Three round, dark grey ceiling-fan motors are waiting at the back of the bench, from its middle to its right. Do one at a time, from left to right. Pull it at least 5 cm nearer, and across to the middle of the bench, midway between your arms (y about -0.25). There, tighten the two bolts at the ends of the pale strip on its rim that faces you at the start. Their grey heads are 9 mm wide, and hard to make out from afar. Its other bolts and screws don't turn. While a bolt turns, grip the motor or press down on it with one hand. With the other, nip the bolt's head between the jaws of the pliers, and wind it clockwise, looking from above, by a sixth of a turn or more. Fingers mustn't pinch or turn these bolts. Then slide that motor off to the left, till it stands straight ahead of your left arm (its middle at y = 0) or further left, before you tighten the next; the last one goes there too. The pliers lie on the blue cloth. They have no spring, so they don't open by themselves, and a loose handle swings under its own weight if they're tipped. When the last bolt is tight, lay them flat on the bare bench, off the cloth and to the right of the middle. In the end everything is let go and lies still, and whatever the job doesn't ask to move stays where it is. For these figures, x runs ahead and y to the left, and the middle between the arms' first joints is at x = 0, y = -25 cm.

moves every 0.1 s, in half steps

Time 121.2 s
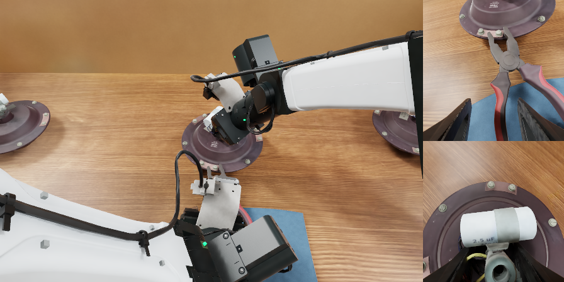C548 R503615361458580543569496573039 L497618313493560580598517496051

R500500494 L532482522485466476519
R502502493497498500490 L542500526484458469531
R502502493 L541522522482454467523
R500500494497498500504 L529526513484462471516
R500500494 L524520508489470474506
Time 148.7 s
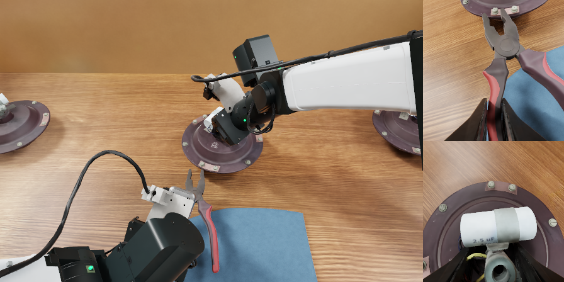C548 R503615361458580543568497573039 L482621308514564575594515470016

R499498501500500500504 L522506512507500485490
L528492512506500483490
R499498501500500500490 L531482512505500482490
L535476511503502480490
R499498501500500500504 L535474511503502477490
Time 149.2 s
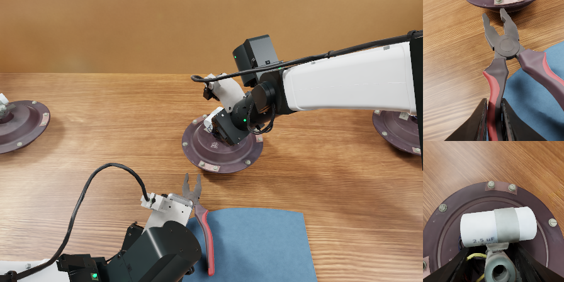C548 R503615361458580543568497573039 L480624308512563577594518470016

L537474509503502477490
R499498501500500500490 L537474509502502479490
L532478508500502480490
R499498501500500500504 L532480508500502483490
L528480509502500484490
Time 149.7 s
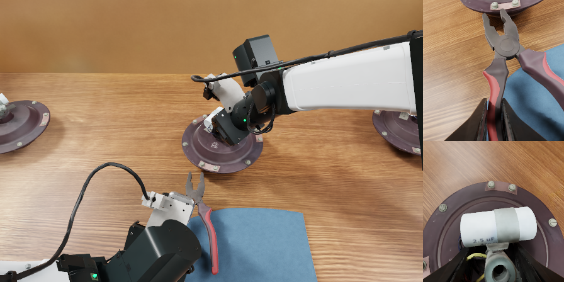C548 R503615361458580543568497573039 L482623308516562577594513470015

R499498501500500500490 L521482507502500487490
L513488504502500493490
R499498501500500500504 L507494502
L504494501
R499498501500500500490 L501496501
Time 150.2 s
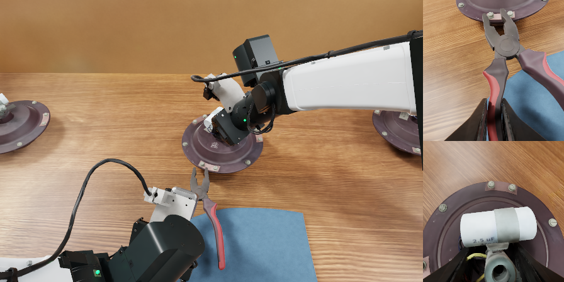C548 R503615361458580543568497573039 L484621309518561577595509470015

hold
R499498501500500500504
hold
R499498501500500500490 L500502506
L500504511
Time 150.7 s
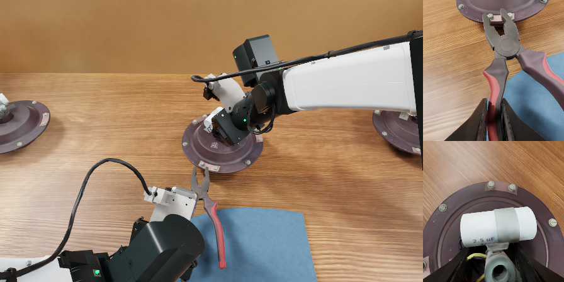C548 R503615361458580543568497573039 L485620310519560577595508470015

R499498501500500500504 L500508520
L497518525500502506490
R499498501500500500490 L494524523497504508490
L495526515497506511490
R499498501500500500504 L497522508497506508490
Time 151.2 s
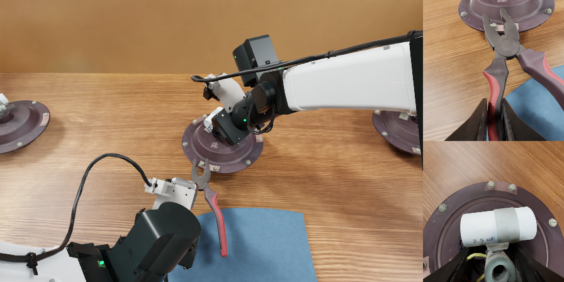C548 R503615361458580543568497573039 L485621314520558579596507471015

L497518503497506508490
R499498501500500500490 L497516500496504507490
L496516499496504507490
R499498501500500500504 L494516500496502507490
L494516500496502507490
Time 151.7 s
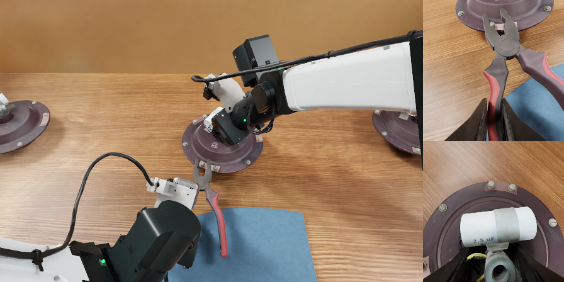C548 R503615361458580543568497573039 L485622314520559578595508470015

R499498501500500500490 L496512499497502506490
L499506499
R499498501500500500504 L499504499
hold
R499498501500500500490
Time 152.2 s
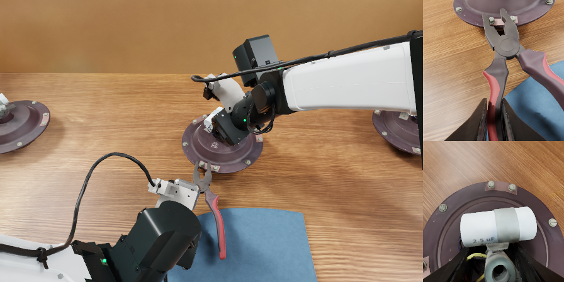C548 R503615361458580543568497573039 L485623314520560577595509469015

hold
R499498501500500500504
L499502501
R499498501500500500490 L497504503
L497508506
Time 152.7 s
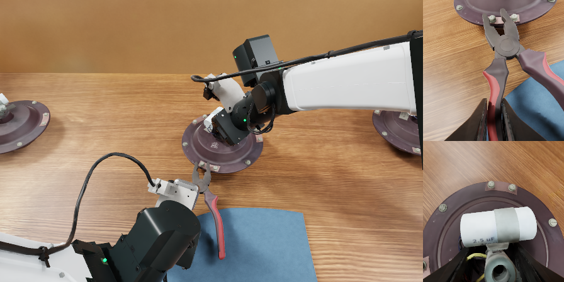C548 R503615361458580543568497573039 L485623315519560577595509469015

R499498501500500500504 L498510507
L499510504
R499498501500500500490 L496510501
L497506500
R499498501500500500504 L499504499
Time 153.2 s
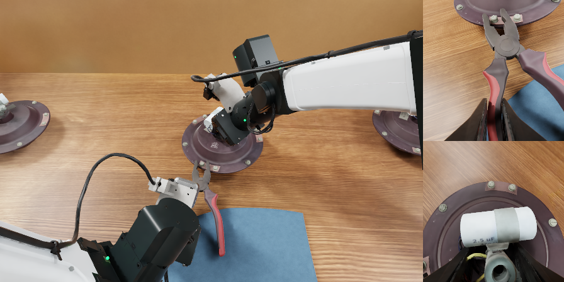C548 R503615361458580543568497573039 L485624316519560578595509469015

L499504496
R499498501500500500490 L499504496
L499502496
R499498501500500500504 L499504496
L497504497
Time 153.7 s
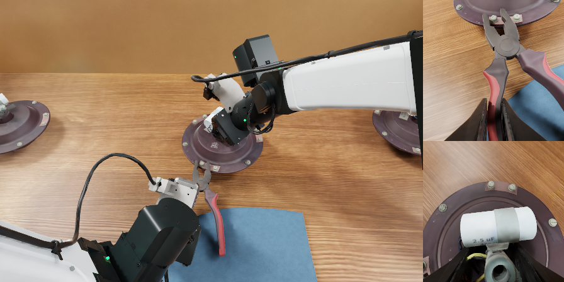C548 R503615361458580543568497573039 L485624316519560578595509469015

R499498501500500500490 L497504497
L496504496
R499498501500500500504 L496504496
L496504496
R499498501500500500490 L496504496
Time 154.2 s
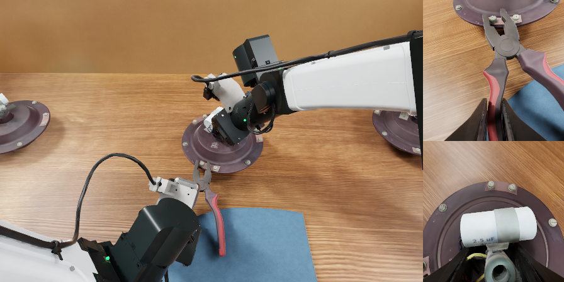C548 R503615361458580543568497573039 L485624316520560578595509469015

L496504496
R499498501500500500504 L497502497
hold
R499498501500500500490
L499500499500500500521
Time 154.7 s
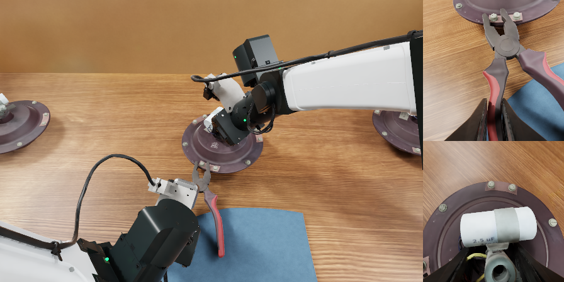C548 R503615361458580543568497573039 L485625316520560577595509469017

R499498501500500500504 L499500499500500500521
L499500499500500500517
R499498501500500500490 L497502497
L497502497
R499498501500500500504 L497502497
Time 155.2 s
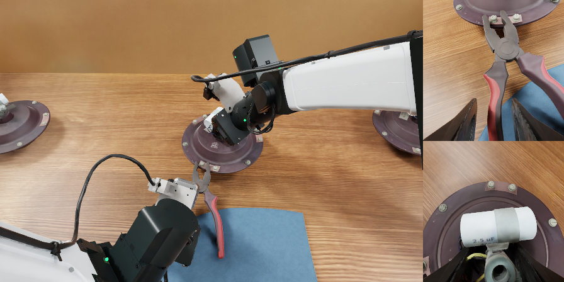C548 R503615361458580543568497573039 L485624316520560578595509469035

L499494499499500501510
R499498501500500500490 L500486500499500501510
L503466503500500500507
R499498501500500500504 L508448509
L518438513503496494500
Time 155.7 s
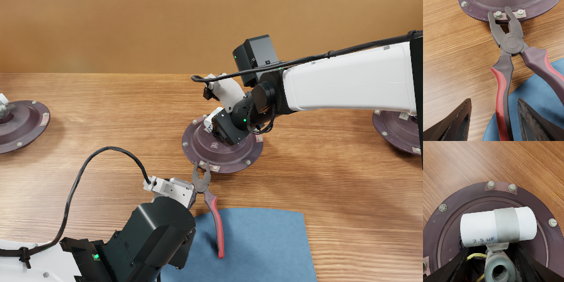C548 R503615361458580543568497573039 L482622314517563576594512469047

R499498501500500500490 L527436519502494490500
L534460523495480489519
R499498501500500500504 L543478525488466487519
L548496526485458484531
R499498501500500500490 L545508526483452483523
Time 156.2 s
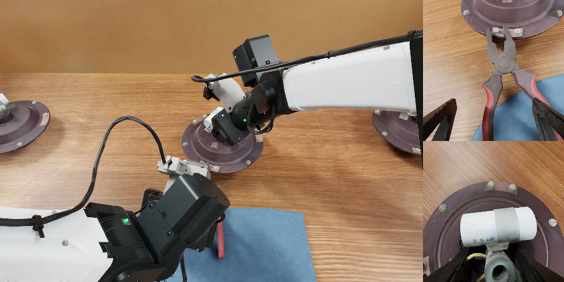C548 R503615361458580543568497573039 L488618317507570571598509481082

L534508523489458483516
R499498501500500500504 L529504519495468483506
L518500513499480487500
R499498501500500500490 L514498509500488494500
L511498506500492497500
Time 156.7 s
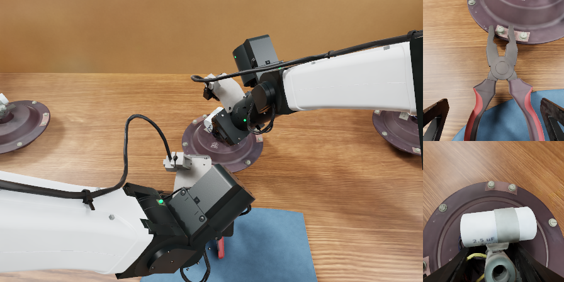C548 R503615361458580543568497573039 L490619318501573569600502497092

R499498501500500500504 L513498507
L511498509
R499498501500500500490 L510498507
L508498506
R499498501500500500504 L506500503
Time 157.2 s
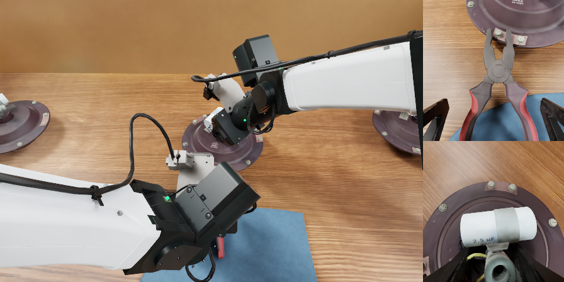C548 R503615361458580543568497573039 L492619319500572569600501498092

L503500500
R499498501500500500490
hold
R499498501500500500504
hold
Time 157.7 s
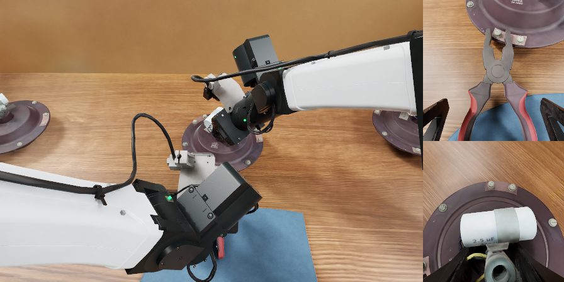C548 R503615361458580543568497573039 L492619319500572569600502499092

R499498501500500500490 L501506499501502501500
L503514494503502503500
R499498501500500500504 L502526493
L496536493
R499498501500500500490 L487542493
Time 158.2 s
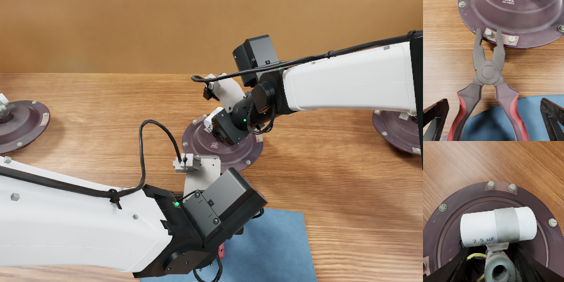C548 R503615361458580543568497573039 L494621320501571571600501498092

L482546490497500506500
R499498501500500500504 L483536491497500506500
L486526494497500506500
R499498501500500500490 L486518494
L486514494
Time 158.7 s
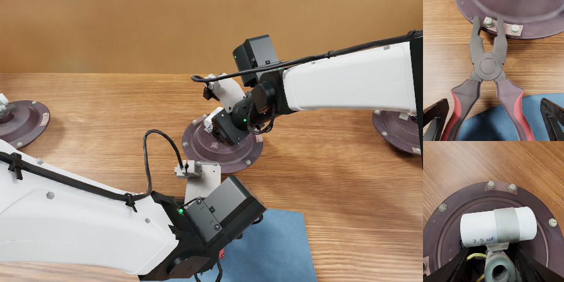C548 R503615361458580543568497573039 L494624320500571570600502498092

R499498501500500500504 L487512496
L487512496
R499498501500500500490 L487512496
L487512493
R499498501500500500504 L489510494
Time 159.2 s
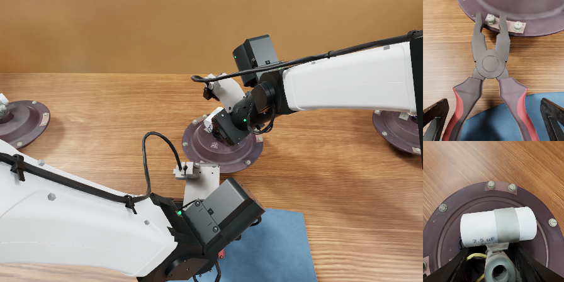C548 R503615361458580543568497573039 L493625319500571570600502498092

L493506496
R499498501500500500490 L499504499
hold
R499498501500500500504 L500502500500502500463
L499500499500502500463
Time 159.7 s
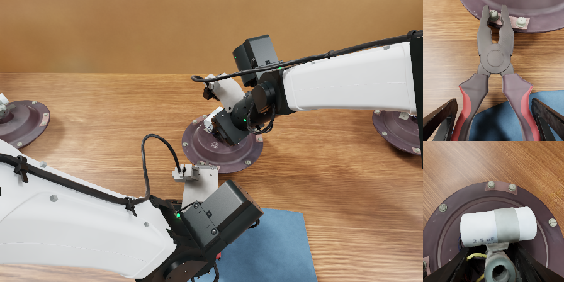C548 R503615361458580543568497573039 L493626319500571570600503498071

R499498501500500500490 L501500499497502500482
L501500499497500500489
R499498501500500500504 L501500499497500500489
L501498499499500499489
R499498501501500501490
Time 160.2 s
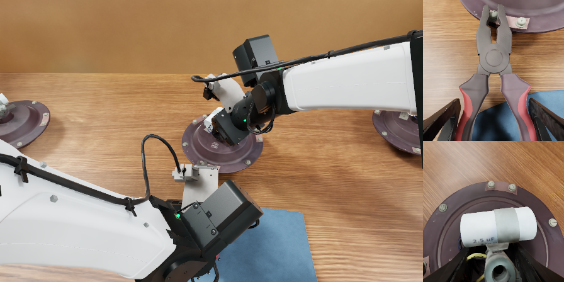C548 R503615361458580542568497573039 L493626319500571570600503498068

hold
R499500501500500500504
hold
R499498501500500500490 L504498501
L504498501
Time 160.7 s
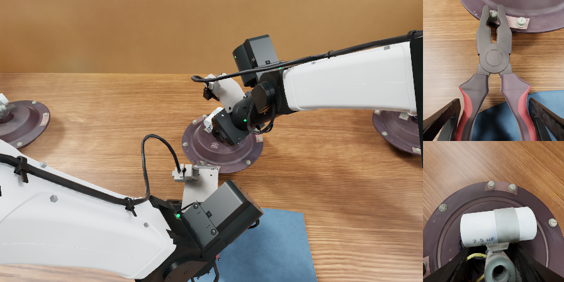C548 R503615361458580542568497573039 L493626319500571570600503498069

R499498501500500500504
hold
R499498501500500500490
hold
R499498501500500500504
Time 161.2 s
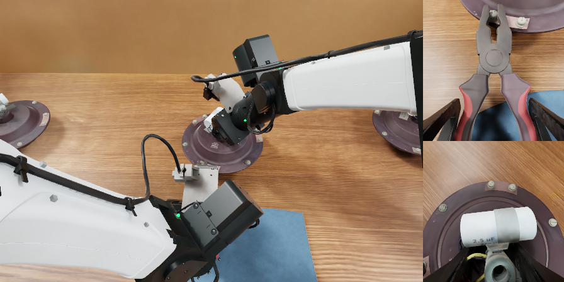C548 R503615361458580542568497573039 L493626319500571570600503498069

L500490500489502500504
R499498501501500501490 L497482500479500501500
L494474503476508498500
R500500503501502501504 L489468505477516497500
L477468511482532498500
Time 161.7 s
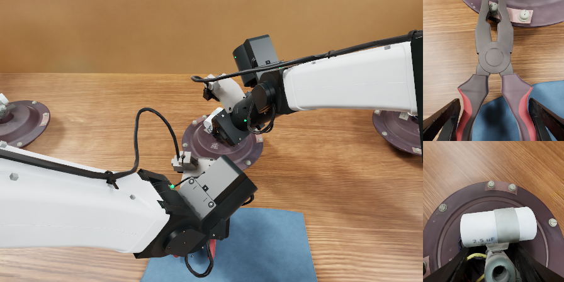C548 R503615360458581542568497573039 L491624318503583556600502491069

R501500501500502500490 L467468515487544498500
L454474522494560503500
R501500501500502500504 L449476527501572504500
L446480536507580504500
R501500501500502500490 L447482543511584503500
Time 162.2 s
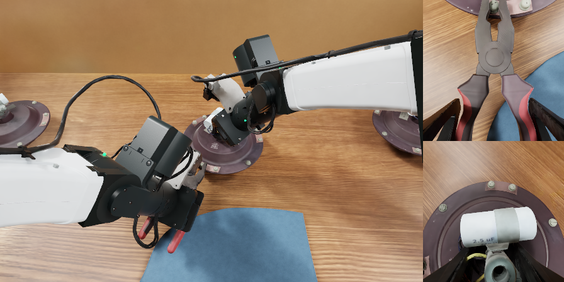C548 R503615360458581542568497573039 L482622320525588539588497452069

L452482551516588502500
R501500501500502500504 L458482557516588502500
L468482562514588500500
R501500501500500500490 L475482563516586499500
L483484563517578497500
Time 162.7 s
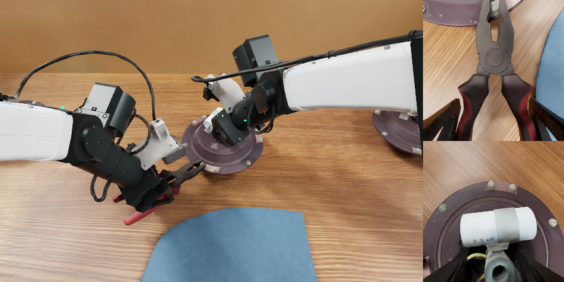C548 R503615360458581542568497573039 L473622328543588519552493415069

R501500501500500500504 L489484561518572496500
L495490552520560492500
R501500501500500500490 L501496544521550488500
L502502531520536483500
R501500501500502500504 L504508521517526481500
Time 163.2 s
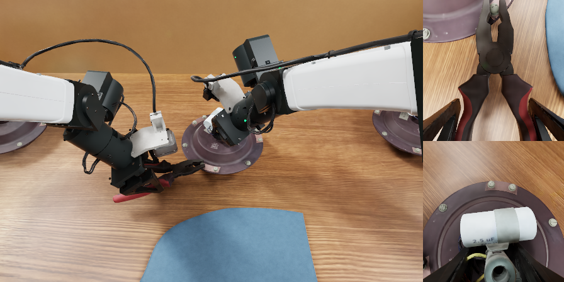C548 R503615360458581542568497573039 L471622335551586510525496403069

L507504513513516485500
R501500501500502500490 L507502507509512489500
L507502504506508492500
R501500501500500500504 L507500504506506492500
L507502504504506493500
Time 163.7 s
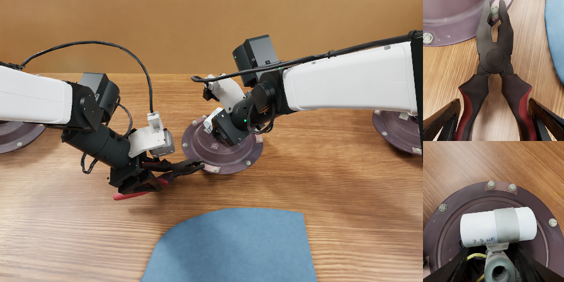C548 R503615360458581542568497573039 L471623336553584510521498402069

R500500500500500500490 L507502504504506493500
R500500500 L508502503504504493500
R501500501500500500504 L507500502502502493500
L507500499
R499500501500500500490 L507498499
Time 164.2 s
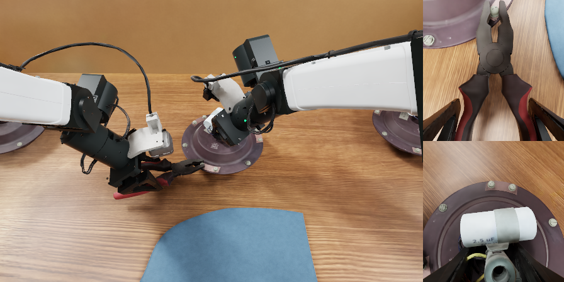C548 R503615360458581542568497573039 L470623336555583511519500402069

L507498499
R499500501500500500504 L507498499
L507498499
R499500501500500500490 L504498499
L503498500
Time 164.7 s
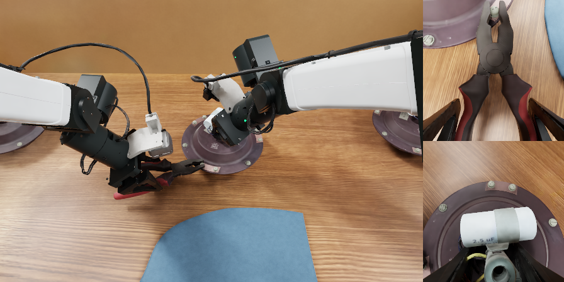C548 R503615360458581542568497573039 L471623336556582511519500402069

R500500500500500500504
hold
R501500501500500500490
L503504500502500493500
R499500501500500500504 L503510503503502486500
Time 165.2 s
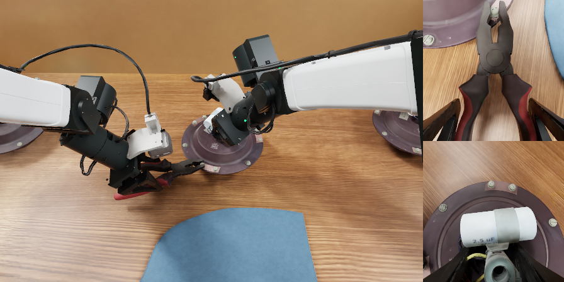C548 R503615360458581542568497573039 L471624336558581511519500402068

L504516501505502476500
R499500501500500500490 L507522502505502470500
L506526500503502472500
R499500501500500500504 L504524499502502476500
L503518497499502487508
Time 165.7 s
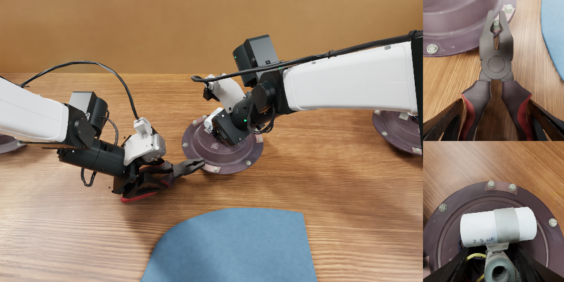C548 R503615360458581542568497573039 L474625337574565514518500402063

R499500501500500500490 L495516491
L485518493496498513505
R499500501500500500504 L480518494494496520500
L479520495495496521500
R499500501500500500490 L479520498498496521500
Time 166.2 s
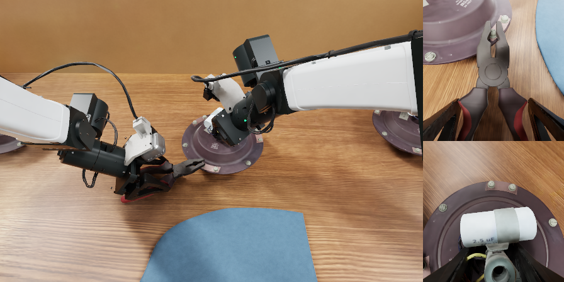C548 R503615360458581542568497573039 L475625337577563513517498402068

L476520501500496520500
R499500501500500500504 L476520498498496521500
L477520500498498521500
R500500503500500500490 L479518501501498521500
L480514505503498517500
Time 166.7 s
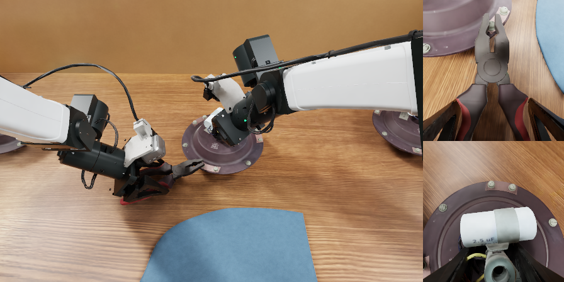C548 R503615360458581542568497573039 L474626336574566511518496402068

R499500501501500501504 L484510507505498514500
L490504507504500510500
R500500500500500500490 L494500506503500506500
L497496506
R500500500500500500504 L500494506
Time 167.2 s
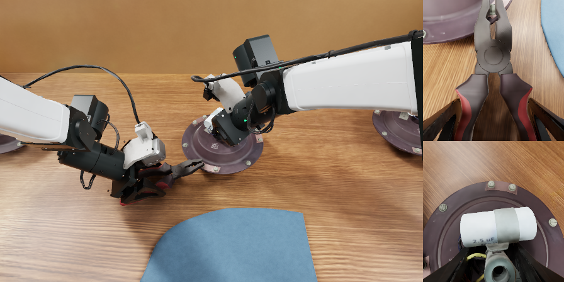C548 R503615360458581542568497573039 L472628336570570512519497402068

L501492504
R500500500500500500490 L501492504
L501494504
R500500500500500500504 L503496503
L504496501
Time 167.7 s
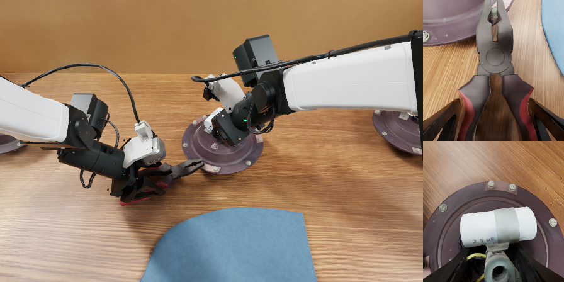C548 R503615360458581542568497573039 L472628336570570512519498402068

R500500500500500500490 L503496500
L501498501
R500500500500500500504
hold
R500500500500500500490
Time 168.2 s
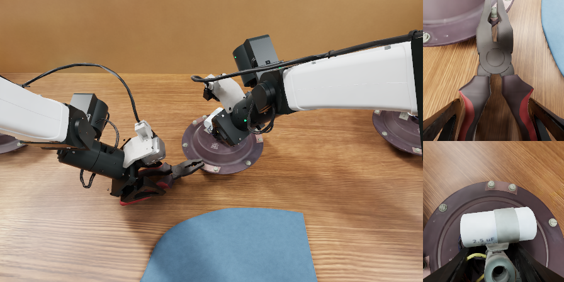C548 R503615360458581542568497573039 L472627336570570512519498402068

hold
R500500500500500500504
hold
R500500500500500500490
L500500500500500500472
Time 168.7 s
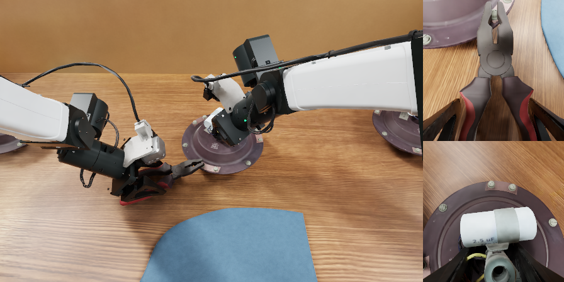C548 R503615360458581542568497573039 L472627336571569512519498402062

R500500500500500500504 L500500500500500500472
L499502499500500500485
R500500500500500500490 L500502500501500501485
L500502500501500501485
R500500500500500500504
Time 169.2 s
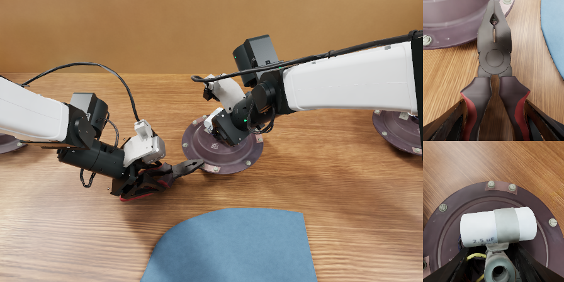C548 R503615360458581542568497573039 L472627336571569512519498402056

hold
R500500500500500500490
hold
R500500500500500500504 L500502497
L499502496
